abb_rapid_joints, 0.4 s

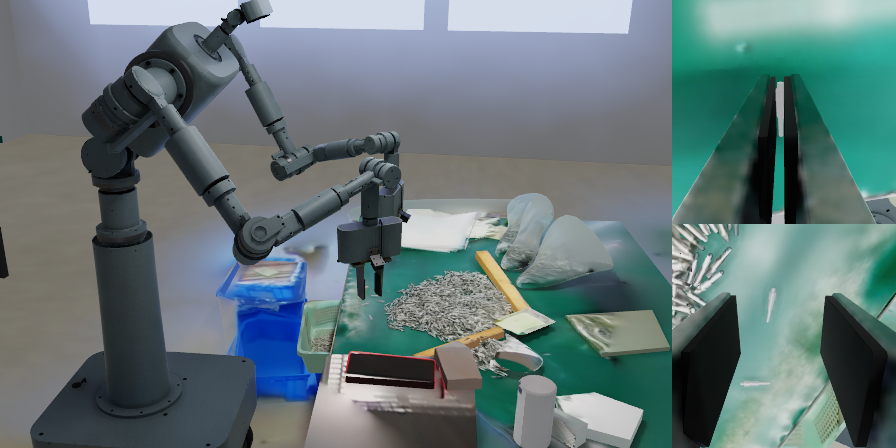R joints -5 74 51 -87 37 108 100, 494 -212 79, 1 0 -100, -88 -47 -1, 37. L joints -165 -100 131 -79 -13 106 -33, 532 149 57, 1 -1 -100, -20 -98 1, 3. Camera 570 -1776 821, -9 93 -34, 99 10 0
T_ROB_R: MoveAbsJ [-4.6,73.7,50.6,-87.4,36.6,108.0,100.4], vmax, fine, tool0;
T_ROB_R: g_MoveTo 36.9;
T_ROB_L: MoveAbsJ [-164.7,-99.7,131.4,-79.3,-12.7,106.2,-33.5], vmax, fine, tool0;
T_ROB_L: g_MoveTo 2.8;

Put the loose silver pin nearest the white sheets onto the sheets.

T_ROB_R: MoveAbsJ [-6.6,77.5,50.8,-80.9,32.2,103.7,106.7], vmax, fine, tool0;
T_ROB_R: g_MoveTo 35.7;
T_ROB_L: MoveAbsJ [-164.0,-91.9,121.6,-82.9,-14.3,107.4,-22.8], vmax, fine, tool0;
T_ROB_L: g_MoveTo 0.0;
